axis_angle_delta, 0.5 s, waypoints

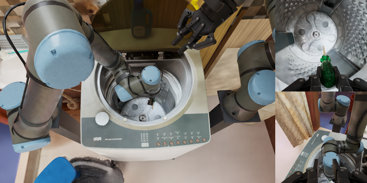R 77 -122 362, -30 64 -71, 91 42 0, 32. L 106 -71 -119, 11 -7 -99, 96 -27 12, 27. Camera -274 5 824, 40 1 -92, -3 -100 -2

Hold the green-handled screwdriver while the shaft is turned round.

right position: 0.0 0.0 0.0; rotation: -0.44 -0.06 -0.89 0.1; gripper: 3.2
left position: 0.8 3.4 -12.2; rotation: 0.47 0.41 0.78 12.3; gripper: 0.0
